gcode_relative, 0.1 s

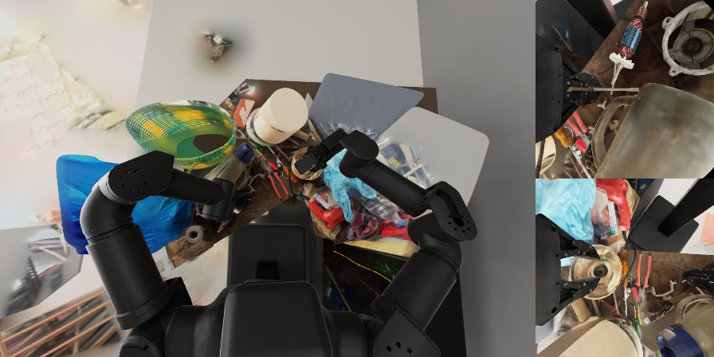R 465 -160 135, -7 9 -99, 79 61 0, 44. L 295 102 40, 5 -20 -98, 99 -14 7, 8. Camera 263 11 967, 15 1 -99, 5 -100 0

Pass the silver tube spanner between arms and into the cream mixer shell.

T1 G91 G1 X0.2 Y0.3 Z1.1 A0.0 B0.0 C0.0 S44.4
T2 G91 G1 X0.0 Y0.0 Z0.0 A0.0 B0.0 C0.0 S0.0
